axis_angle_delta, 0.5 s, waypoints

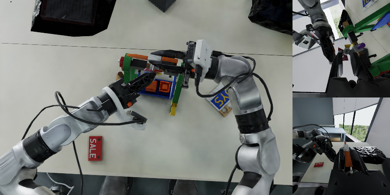R 367 21 278, 9 100 0, 99 -9 6, 11. L 338 27 232, 66 -72 -21, 10 36 -93, 15. Camera 145 19 834, 24 2 -97, 10 -100 0

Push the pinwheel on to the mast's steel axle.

right position: 0.0 0.0 -0.1; rotation: -0.26 0.65 0.72 0.4; gripper: 0.0
left position: 1.4 0.0 0.1; rotation: 0.41 0.18 0.90 0.4; gripper: 0.0
